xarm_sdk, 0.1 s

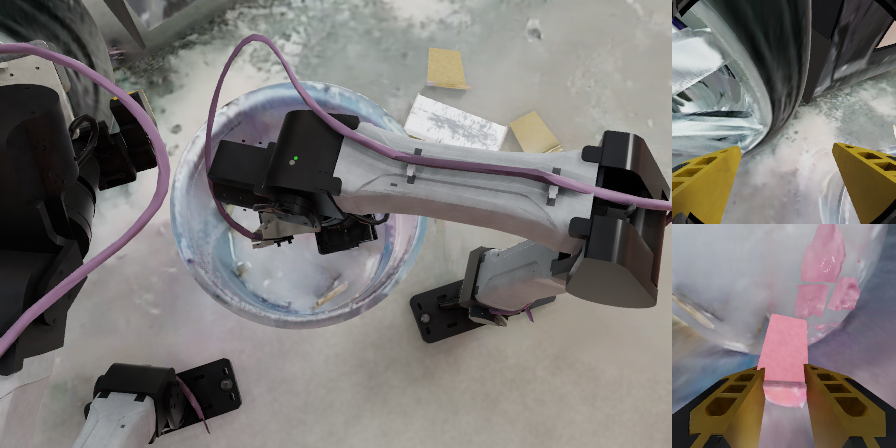R 146 -79 134, 12 -25 -96, 98 -11 15, 34. L 273 168 296, 82 -2 -57, -2 -100 1, 94. Camera -34 6 796, 25 -9 -96, -31 -95 1
right.set_servo_cartesian([146.2, -78.8, 134.4, 171.2, 13.6, 81.7])
right.set_gripper_position(303)
left.set_servo_cartesian([272.6, 167.9, 295.7, 179.1, -55.5, -0.2])
left.set_gripper_position(850)

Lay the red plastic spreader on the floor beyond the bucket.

right.set_servo_cartesian([144.9, -83.2, 145.4, 169.5, 14.1, 80.2])
right.set_gripper_position(208)
left.set_servo_cartesian([272.6, 168.0, 295.8, 179.1, -55.5, -0.2])
